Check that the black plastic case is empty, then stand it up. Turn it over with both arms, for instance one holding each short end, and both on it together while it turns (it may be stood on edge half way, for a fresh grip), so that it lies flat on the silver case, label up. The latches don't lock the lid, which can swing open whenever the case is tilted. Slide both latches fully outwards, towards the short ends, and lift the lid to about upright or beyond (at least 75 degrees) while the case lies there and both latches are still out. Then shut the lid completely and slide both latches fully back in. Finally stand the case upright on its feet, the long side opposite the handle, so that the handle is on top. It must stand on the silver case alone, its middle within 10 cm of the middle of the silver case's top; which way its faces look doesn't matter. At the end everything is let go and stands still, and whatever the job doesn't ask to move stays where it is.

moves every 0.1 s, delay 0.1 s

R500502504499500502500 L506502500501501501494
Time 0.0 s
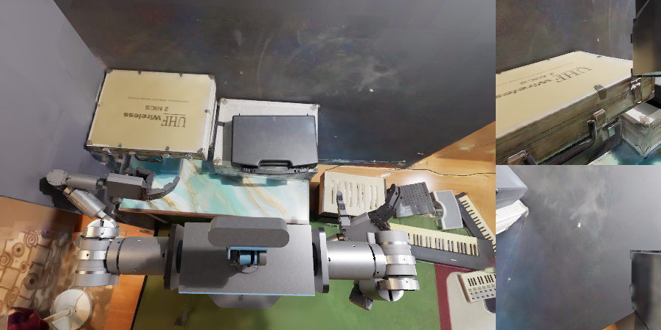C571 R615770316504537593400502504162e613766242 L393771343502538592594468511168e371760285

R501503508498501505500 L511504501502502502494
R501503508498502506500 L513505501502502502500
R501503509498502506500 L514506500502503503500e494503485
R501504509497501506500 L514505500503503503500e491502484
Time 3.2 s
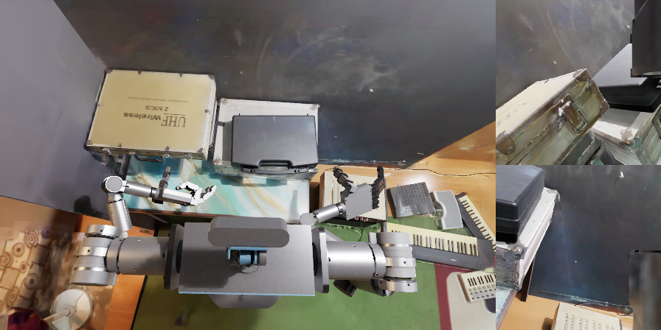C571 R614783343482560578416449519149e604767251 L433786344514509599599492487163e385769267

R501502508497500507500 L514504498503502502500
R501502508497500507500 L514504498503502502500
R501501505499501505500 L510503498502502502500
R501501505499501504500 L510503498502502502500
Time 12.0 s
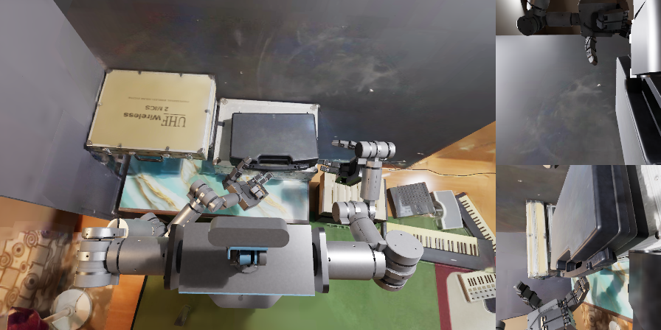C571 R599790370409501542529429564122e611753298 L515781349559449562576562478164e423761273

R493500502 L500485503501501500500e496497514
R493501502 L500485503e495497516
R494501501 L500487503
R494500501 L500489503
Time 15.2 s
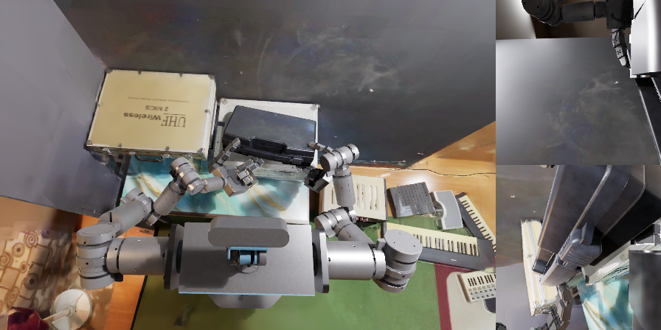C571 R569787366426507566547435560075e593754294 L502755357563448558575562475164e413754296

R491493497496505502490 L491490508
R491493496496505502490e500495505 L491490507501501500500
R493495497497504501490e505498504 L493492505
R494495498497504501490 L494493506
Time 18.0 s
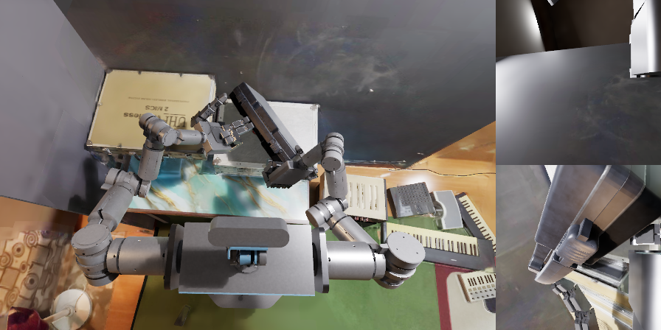C571 R541766359484530594595479523074e582741303 L490724387570443542570565470164e408733316

R491494501497507505490e509500504 L504493511502501500500
R492495503497508505490 L506492511502503500500
R491495502497509506490 L505493511501503500500
R493496501498506505490 L504494508
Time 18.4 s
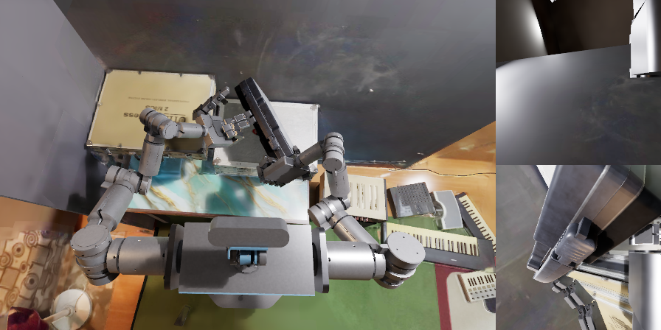C571 R536763359493533594598487512074e584741304 L492722392572442538569565470164e409730318

R492496501498507506490e511504501 L505495508501502500500
R491497502497510507490e514506500 L507495510502503500500
R493498503498509507490 L506495510502503500500
R493498503498508507490 L506496508502503500500
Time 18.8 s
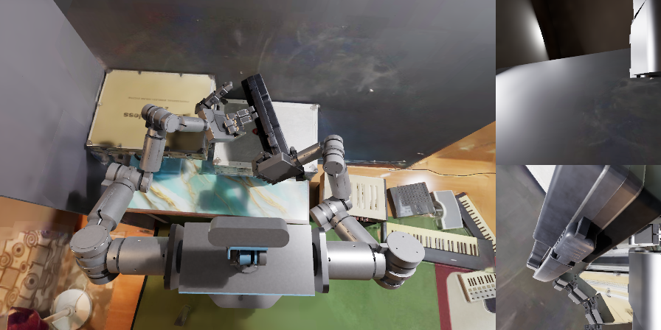C571 R533761360502536593600497499074e586743303 L495720396573441533568566469163e411726319

R492499502498508507490 L506496508501502500500e510493501
R492499501499508507490e512507497 L506496508501502500500e511493501
R494499501499506505490e517505501 L504497506
R496501503499505504490 L503498506501501500500
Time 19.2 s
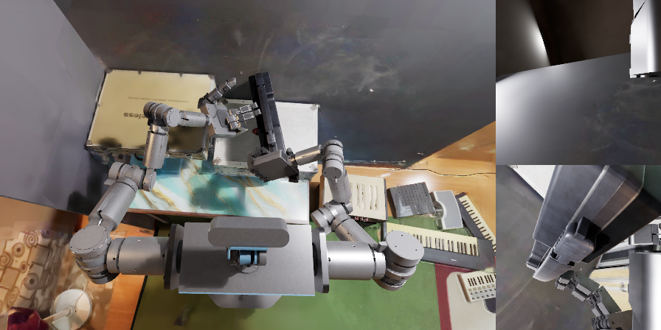C571 R529761361509539592599507487074e588746301 L498719399575440529566567467163e415723320

R495501504499505504490 L503498506501502500500
R495500503500505504490 L503498506501502500500
R495500502500505504490e515504500 L503497505
R495500502499504504490e519502503 L503497505501501500500
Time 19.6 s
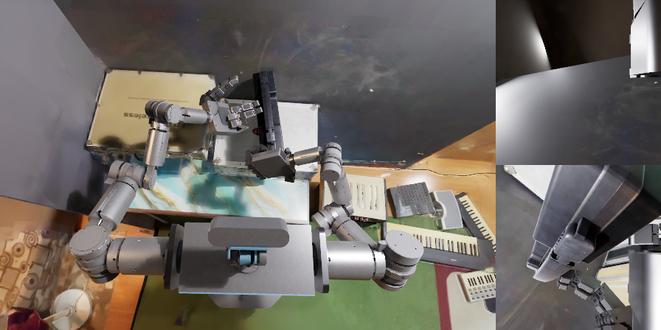C571 R527761363514540590597513479074e589748300 L499719401576440526565568467163e416721320

R498501503500503503490 L502498505e507497499
R498500502500502502490 L501498503e507499499
R498500500500502502490 L501497502500500499500
R497500500500503502490e513501502 L501498502
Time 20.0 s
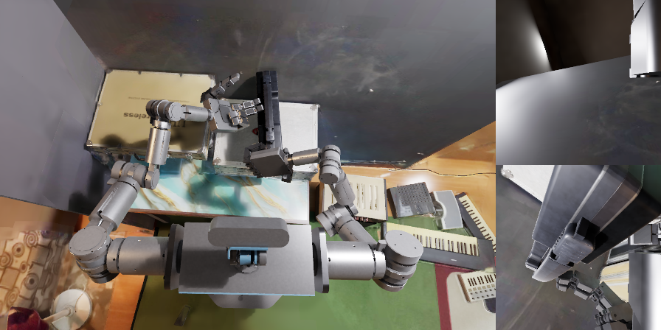C571 R526761364516541590595517475074e594749300 L500718403576439524565569467163e418719320

R497500501500503502490e516499504 L501499502500501500500
R499501502500502502490 L501498502
R498501500 L500497502
R498500500500502502490 L500498502501500499500
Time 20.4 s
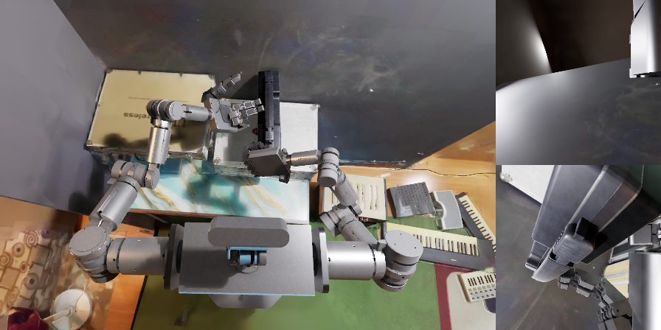C571 R525761364518542589594519472074e597749300 L501719403576440523564568466163e419719320

R497499501500502502490 L500498502e505500499
R497500501500502502490e510498503 L500498502e506498499
R498500501e512498503 L501498502500500500500
R501501502500502501490 L501498502
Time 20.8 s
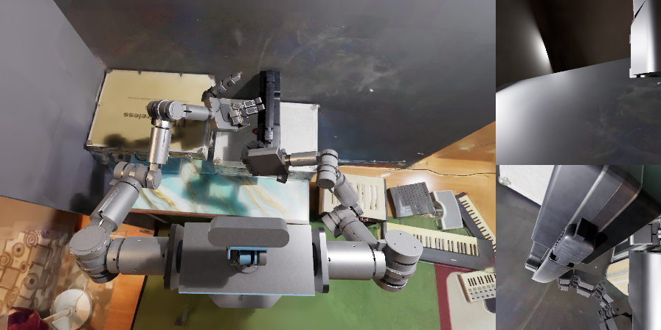C571 R524762364520543588592522469074e598749300 L501719404576439522565569466163e420719320

R498500501 L501497501500501500500
R497500500500502502490 L501497501
R497499500 L500498502
R498500500500502501490e507499501 L500498502501500500500
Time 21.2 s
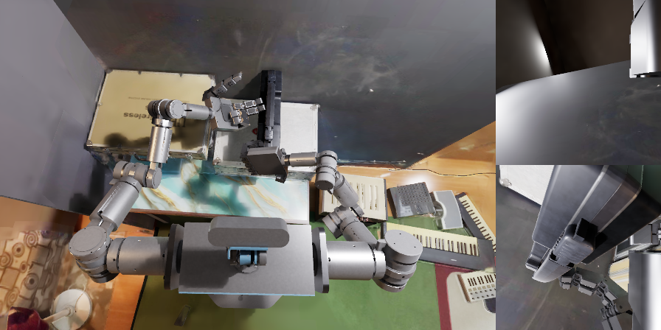C571 R523762365522542588591524466074e599750299 L502719404577439520564569465163e420718320

R498500500e509499502 L500497502
L500498501
L499497501
L499497501
